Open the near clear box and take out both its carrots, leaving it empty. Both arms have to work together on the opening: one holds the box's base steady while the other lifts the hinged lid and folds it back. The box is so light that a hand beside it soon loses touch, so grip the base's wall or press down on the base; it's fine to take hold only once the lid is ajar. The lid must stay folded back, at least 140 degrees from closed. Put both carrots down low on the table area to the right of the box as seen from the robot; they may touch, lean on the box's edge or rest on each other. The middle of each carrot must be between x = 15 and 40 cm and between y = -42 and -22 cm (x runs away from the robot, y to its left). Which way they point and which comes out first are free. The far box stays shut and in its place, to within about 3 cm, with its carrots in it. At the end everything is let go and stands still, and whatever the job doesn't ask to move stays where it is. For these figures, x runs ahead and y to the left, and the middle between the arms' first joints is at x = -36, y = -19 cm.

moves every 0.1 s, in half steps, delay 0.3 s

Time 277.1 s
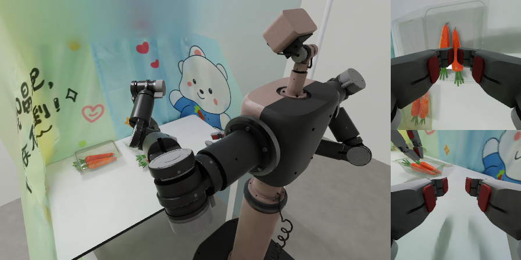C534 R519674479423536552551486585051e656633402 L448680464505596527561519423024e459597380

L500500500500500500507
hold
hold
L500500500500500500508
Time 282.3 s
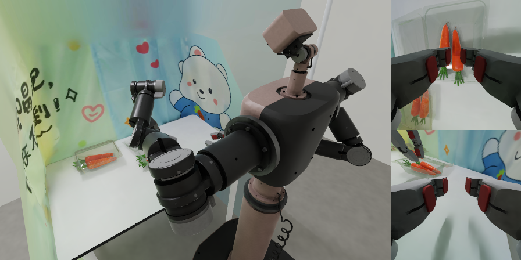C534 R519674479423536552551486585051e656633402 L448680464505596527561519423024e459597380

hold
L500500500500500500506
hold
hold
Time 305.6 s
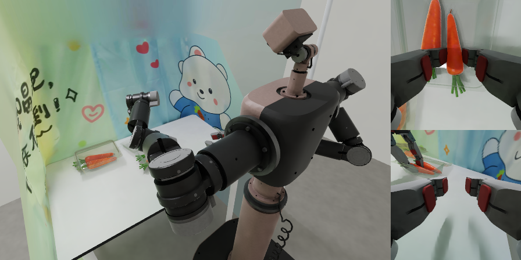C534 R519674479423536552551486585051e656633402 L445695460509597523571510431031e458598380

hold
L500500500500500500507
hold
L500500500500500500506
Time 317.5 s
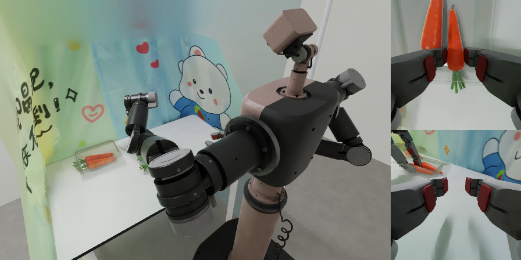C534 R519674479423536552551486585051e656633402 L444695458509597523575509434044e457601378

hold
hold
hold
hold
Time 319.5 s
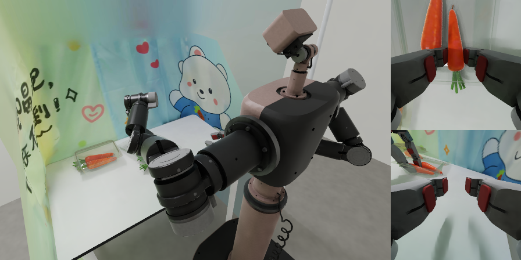C534 R519674479423536552551486585051e656633402 L444695458509597523574509434040e457601378

L500500500500500502495
hold
L502500500500500500506
hold
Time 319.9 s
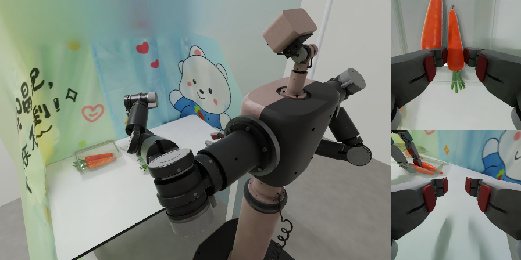C534 R519674479423536552551486585051e656633402 L444694458508597524574510434041e457601378

hold
hold
hold
hold
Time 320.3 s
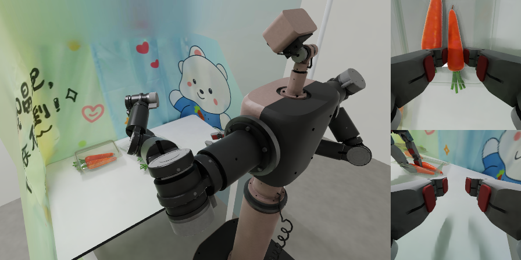C534 R519674479423536552551486585051e656633402 L444694458508597524574510434038e457602378

hold
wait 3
L500502500500500500496
hold
L500500500500500500510
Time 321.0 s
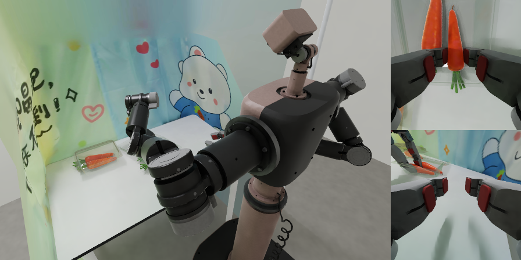C534 R519674479423536552551486585051e656633402 L444694458508597524574510434039e457602378

L500500500500500500506
hold
L500500500500500500513
hold
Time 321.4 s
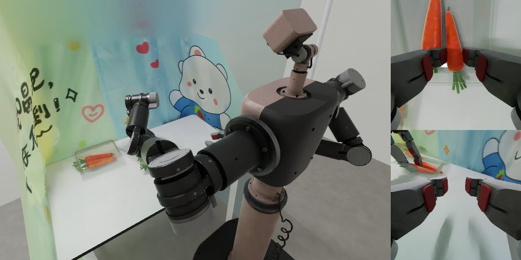C534 R519674479423536552551486585051e656633402 L444694459508597524574511434031e457602378

hold
L500500500500500500508
hold
L500500500500500500509
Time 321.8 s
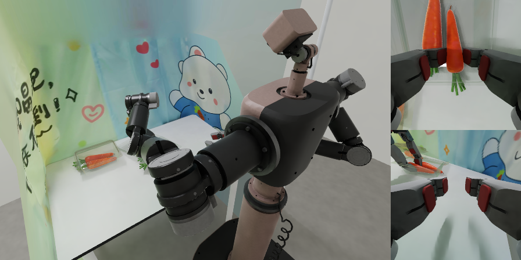C534 R519674479423536552551486585051e656633402 L444694459508597524574511434032e457602378

hold
hold
L500500500500500500510
hold
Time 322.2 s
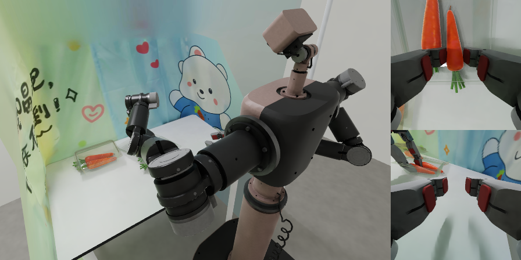C534 R519674479423536552551486585051e656633402 L444694459508597524574511434027e457602378

L500500500500500500508
hold
hold
L500500500500500500505
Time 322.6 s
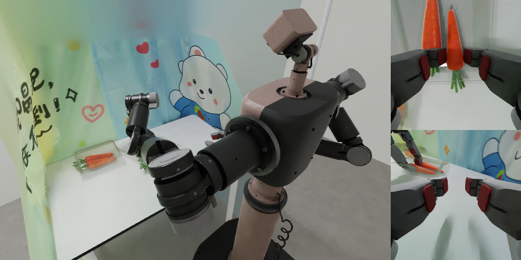C534 R519674479423536552551486585051e656633402 L444694459508597524574511434035e457602378

L500500500500500500507
L500502500500500500506
hold
L500500500500500500508
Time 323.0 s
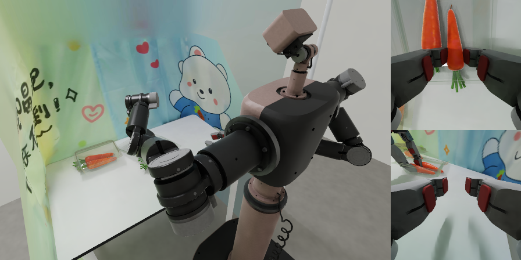C534 R519674479423536552551486585051e656633402 L444694458508597524574511434032e457602378

hold
L500500500500500500505
L500500500500500500505
hold
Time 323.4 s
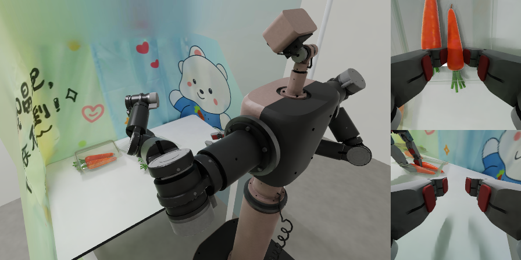C534 R519674479423536552551486585051e656633402 L444695458508597524574510434032e457602378

hold
L500500500500500500505
hold
L500500500500500500507
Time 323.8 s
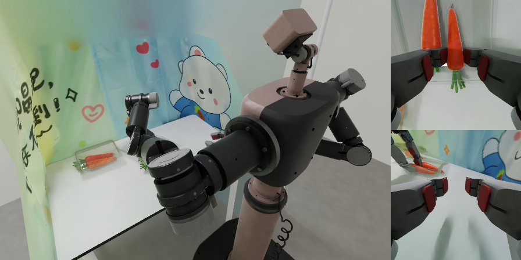C534 R519674479423536552551486585051e656633402 L444695458508597524574510434032e457602378

hold
hold
L500500500500500500507
hold
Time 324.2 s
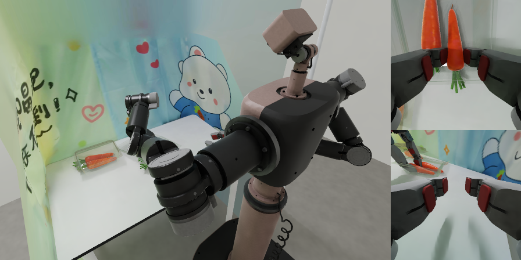C534 R519674479423536552551486585051e656633402 L444695458508597524574510434032e457602378

L500500502500500500506
L500500500500500500506
hold
L499498502500500500506
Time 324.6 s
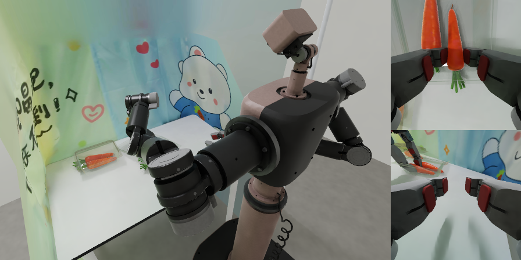C534 R519674479423536552551486585051e656633402 L444695458508597524574510434032e457602378

hold
L502500500500500500508
L500500500
L500502500500500500506
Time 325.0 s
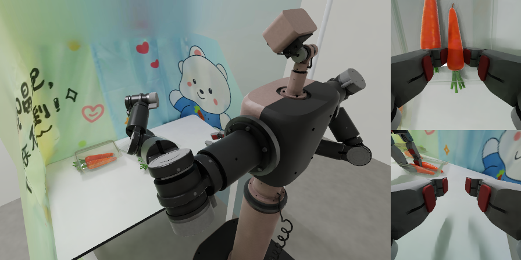C534 R519674479423536552551486585051e656633402 L444695458508597524575510434033e457602378

L500500500500500500506
hold
L500500500500500500507
hold
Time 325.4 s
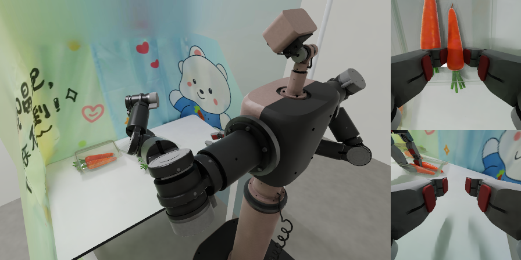C534 R519674479423536552551486585051e656633402 L444695458508597524574510434032e457602378

L500500500500500500506
hold
L500500500500500500507
hold
L500500500500500500506
hold
L500500500500500500506
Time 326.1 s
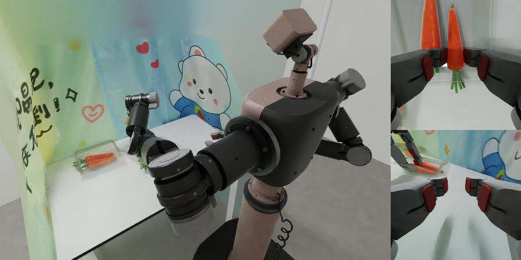C534 R519674479423536552551486585051e656633402 L444695458508597524574510434033e457602378

L500500500500500500507
hold
L500500500500500500507
L500500500500500500506
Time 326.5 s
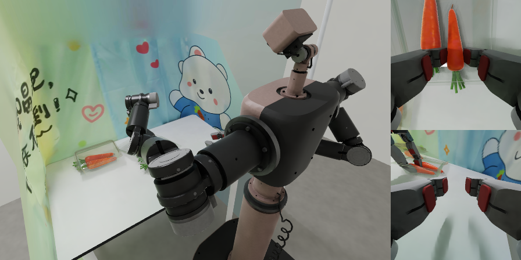C534 R519674479423536552551486585051e656633402 L444695458508597524574510434030e457602378

hold
L500500500500500500507
hold
L500500500500500500505
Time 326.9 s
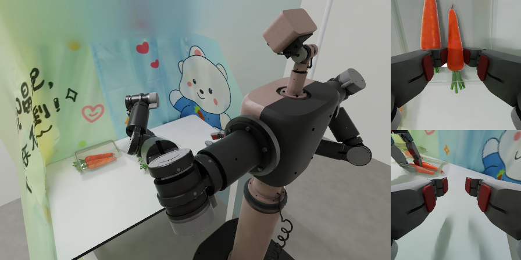C534 R519674479423536552551486585051e656633402 L444695458508597524574510434033e457602378

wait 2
L500498500
L500496502
L500492502
L500490502
L501488504
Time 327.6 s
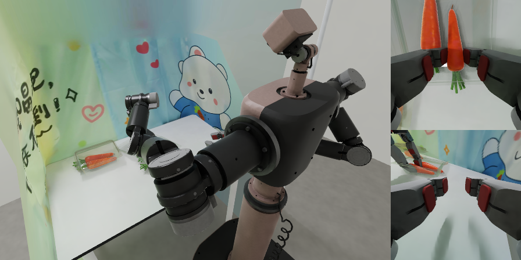C534 R519674479423536552551486585051e656633402 L444695458508597523575510434032e457602378

L501488504
L501492504
hold
hold
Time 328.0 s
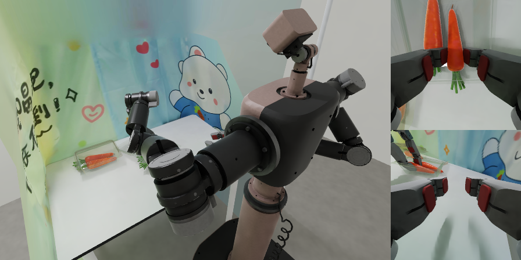C534 R519674479423536552551486585051e656633402 L444693459507597524575510434032e457600378

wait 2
L500492500
L500482500
L500472502
L501466504
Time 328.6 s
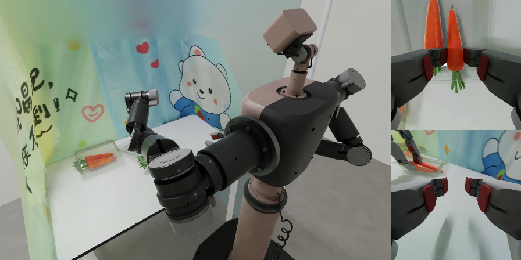C534 R519674479423536552551486585051e656633402 L444692458507597523575510434032e457599379

L501460506502500501500
L504454507
L510448514505504503500
L513444521509506502500
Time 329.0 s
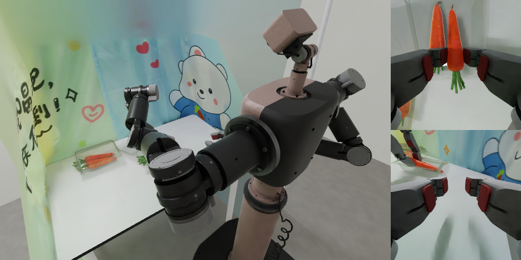C534 R519674479423536552551486585051e656633402 L444686459507597524574511434032e457596379

L523448536514508505500
L529452544516508506500
L540462556518512508500
L545470565521514509500
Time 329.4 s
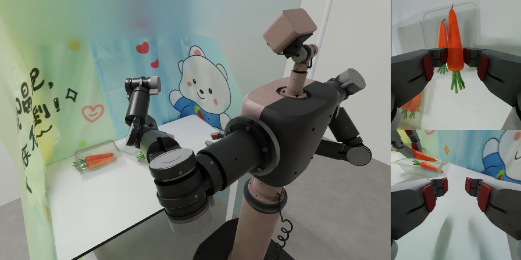C534 R519674479423536552551486585051e656633402 L447673464506595530571517432032e457596379

L550484572523514509500
L553494574523514509500
L553504574521514509500
L553508574521514509500
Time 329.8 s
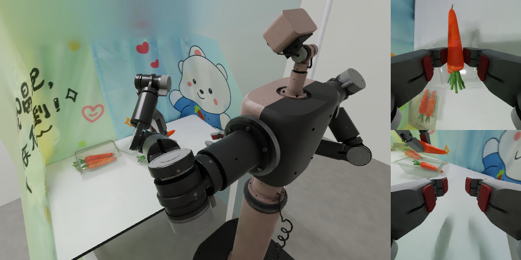C534 R519674479423536552551486585051e656633402 L455667475504591541564529429032e459600380

L552516572521514509500
L550522572521514509500e509528496
L547530567519514510500e510522498
L542536562516512508500
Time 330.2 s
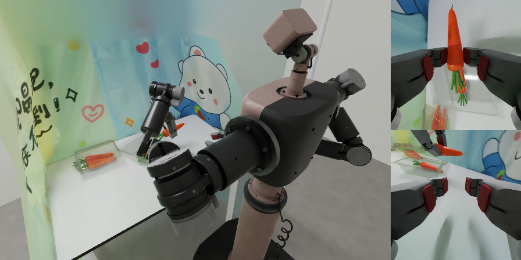C534 R519674479423536552551486585051e656633402 L466668491502583555555545430032e464608380

L538540555514510507500
L535542549512508505500
L528544540509506504500
L524544533507506504500
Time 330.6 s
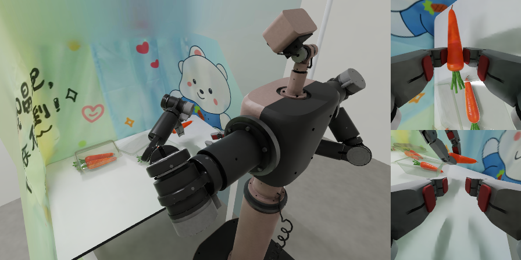C534 R519674479423536552551486585051e656633402 L476674508503574567544560433032e468614380

L516542523505504503500
L512540518504502501500
L509536512
L508532508
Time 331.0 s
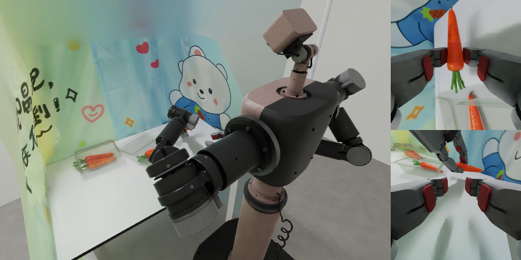C534 R519674479423536552551486585051e656633402 L481683515503570572539565435032e473617381

L503524505
L500518502
L500508502
hold
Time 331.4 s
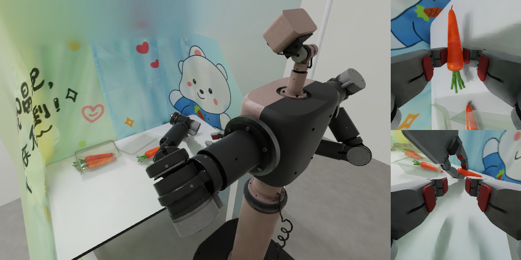C534 R519674479423536552551486585051e656633402 L482690517504569572539566435032e476617382

hold
hold
hold
L500496500500502502513
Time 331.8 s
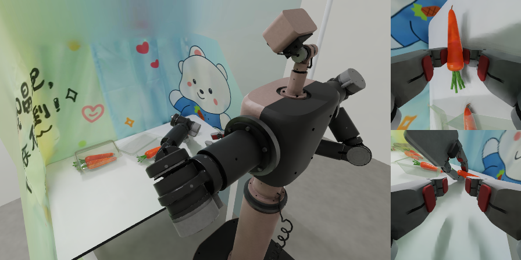C534 R519674479423536552551486585051e656633402 L482691517504569572538566435032e477617382

L500490500500502502513
L500494500500500500514
L500500500500500500524
hold
hold
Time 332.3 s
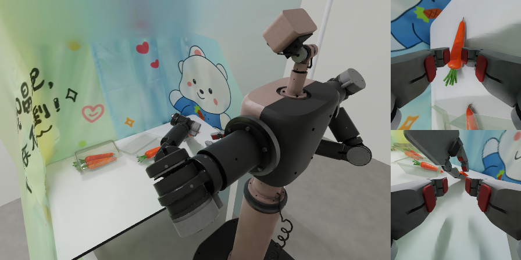C534 R519674479423536552551486585051e656633402 L483689518504568573538566436051e477617382

hold
hold
L500498500500500500506
hold
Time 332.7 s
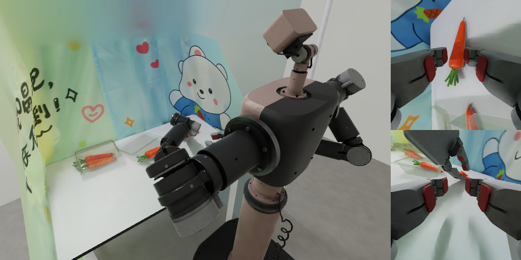C534 R519674479423536552551486585051e656633402 L483689518504568573538567436051e476617382

hold
L500500500500500500506
hold
L500500500500500500505
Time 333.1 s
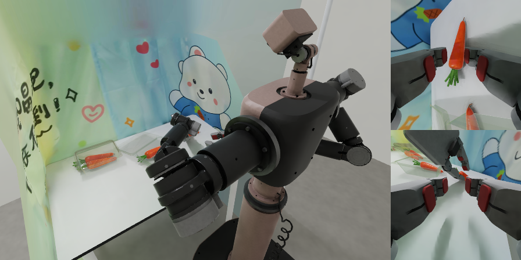C534 R519674479423536552551486585051e656633402 L483689518504568573538566436056e476617382

hold
hold
L500500500500500500505
L500500500500500500506
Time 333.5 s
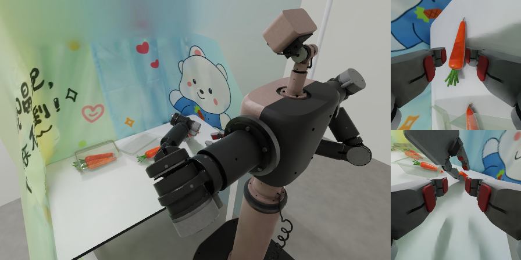C534 R519674479423536552551486585051e656633402 L483689518504568573538566436047e476617382

hold
L500500500500500500506
hold
hold
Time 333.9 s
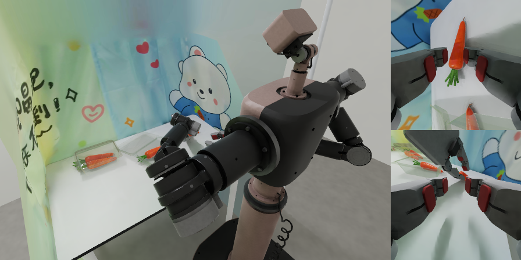C534 R519674479423536552551486585051e656633402 L483689518504568573538566436050e476617382

L500500500500500500507
hold
hold
L500500500500500500509
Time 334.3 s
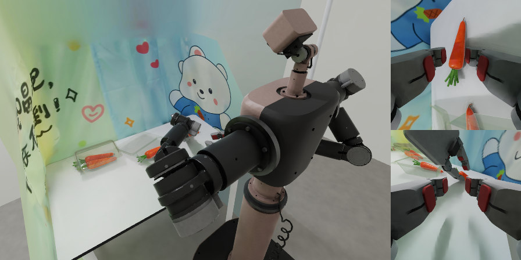C534 R519674479423536552551486585051e656633402 L483689518504568573538566436055e476617382

hold
hold
L500500500500500500510
hold
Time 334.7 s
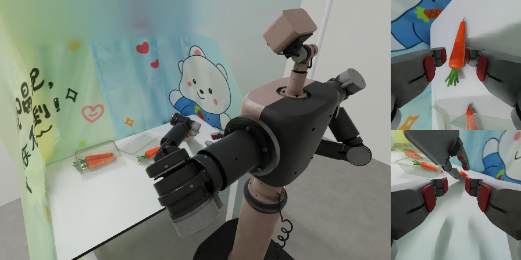C534 R519674479423536552551486585051e656633402 L483689518504568573538567436044e476617382

hold
L500500500500500500510
hold
hold
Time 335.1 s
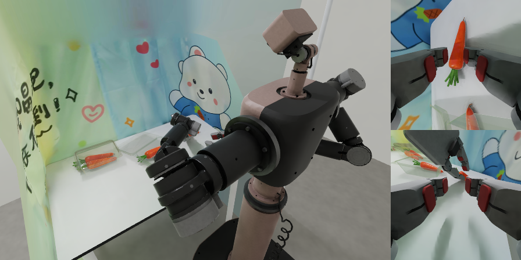C534 R519674479423536552551486585051e656633402 L483689518504568573538567436056e476617382

L500500500500500500510
hold
hold
L500500500500500500508
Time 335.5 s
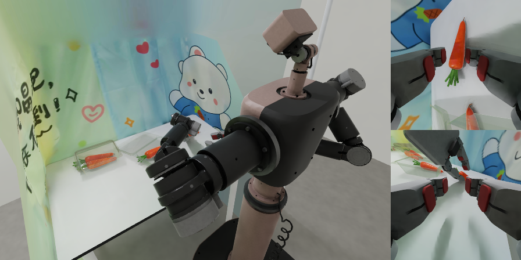C534 R519674479423536552551486585051e656633402 L483689518504568573538567436054e476617382

hold
hold
L500500500500500500507
hold
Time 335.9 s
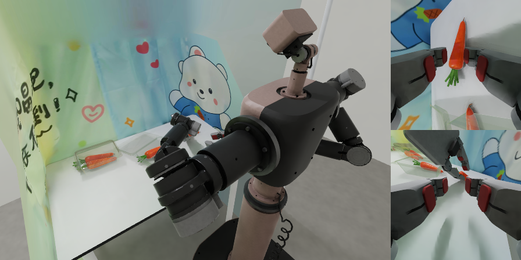C534 R519674479423536552551486585051e656633402 L483689518504568573538567436049e476617382

hold
L500500500500500500507
L500498498500500500505
L499496496500500500511
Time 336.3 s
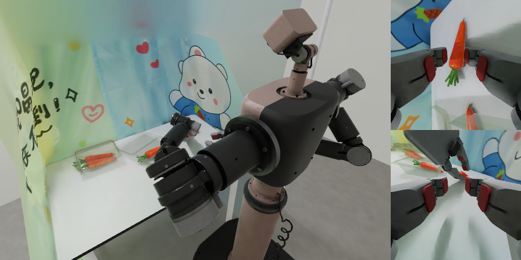C534 R519674479423536552551486585051e656633402 L483689518504568573538567436053e476617382

L499484488
L499472478
L495456470500498498511
L492444467
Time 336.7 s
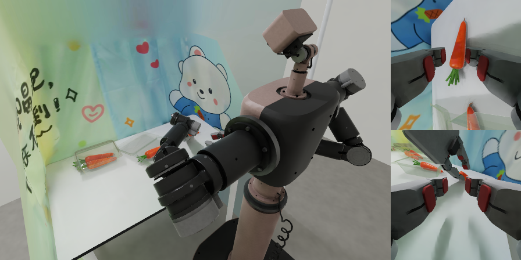C534 R519674479423536552551486585051e656633402 L483687517504568573538567436052e475618381

L484432459497496497506
L478426450495494495513e479498491
L461430441490490492505e476488493
L449438434487486489510
